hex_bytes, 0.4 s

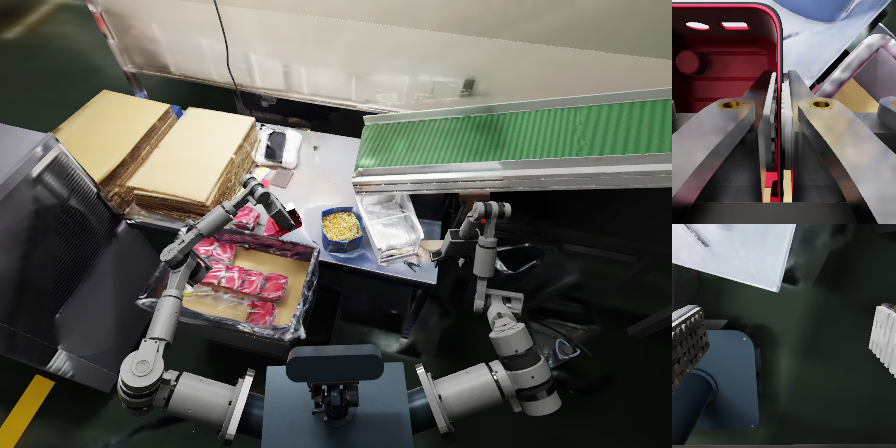R 380 1181 622, -3 100 0, 100 3 4, 81. L -172 1146 766, 28 95 15, 49 -1 -87, 2. Camera 1311, -1 83 56, 100 1 0

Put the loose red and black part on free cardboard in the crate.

8008008008008008000004CE99D6EA6657F8CBCFEA
